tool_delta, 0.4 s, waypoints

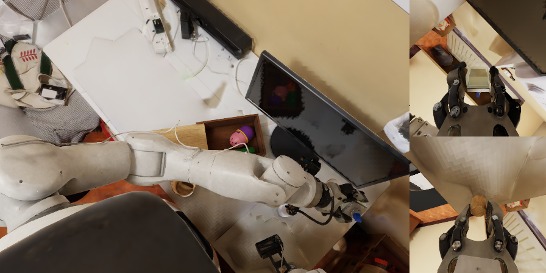R 226 992 -133, 1 100 2, 91 -2 40, 35. L 376 821 53, 87 47 -16, 47 -68 56, 48. Camera 1041, 0 96 27, 100 0 0

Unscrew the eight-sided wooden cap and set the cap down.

R499498511501500501465 L500500500500500500457
